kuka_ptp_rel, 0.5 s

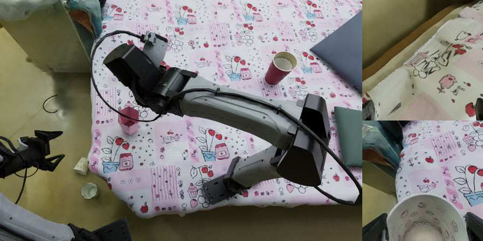R joints 39 85 69 -23 39 58, 384 -56 700, 86 -11 -50, -36 -82 -44, 71. L joints 27 126 61 -20 46 -29, 365 281 403, 38 -62 -69, 66 -34 67, 92. Camera 5 19 1161, 35 -23 -91, -39 -92 8

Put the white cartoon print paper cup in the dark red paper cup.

R: PTP_REL {A1 -5.94, A2 -7.61, A3 -6.91, A4 0.03, A5 1.11, A6 -5.93}
R: GRIP(69.0)
L: PTP_REL {A1 -1.81, A2 6.28, A3 3.25, A4 1.32, A5 -3.79, A6 9.16}
L: GRIP(92.4)
